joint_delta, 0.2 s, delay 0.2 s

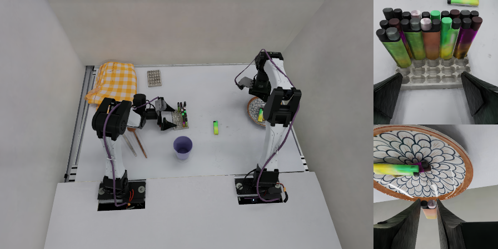R joints -5 135 127 -88 9 -74, 420 -401 91, -12 -13 -98, 93 -35 -7, 22. L joints -12 122 48 45 70 28, 361 74 27, 10 -98 -17, -99 -10 0, 90. Camera -153 38 917, 47 -3 -88, -4 -100 2

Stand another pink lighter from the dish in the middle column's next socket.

R509468484506470506485 L497502497478483510499
